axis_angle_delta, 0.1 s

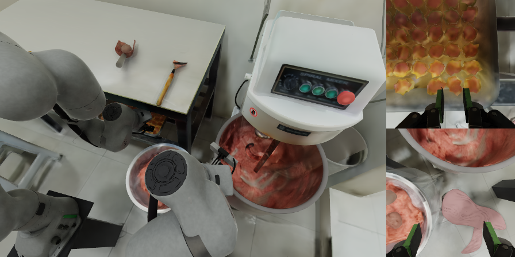R 189 -53 762, 22 -21 -95, -48 -87 8, 88. L 479 315 522, 39 -2 -92, -7 -100 -1, 30. Camera 40 -43 1353, 51 12 -85, 24 -97 0

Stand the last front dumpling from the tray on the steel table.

right position: 0.0 0.0 0.0; rotation: -0.57 -0.81 -0.12 0.1; gripper: 8.8
left position: -0.1 -0.4 -0.2; rotation: -0.80 -0.20 0.56 1.2; gripper: 3.1
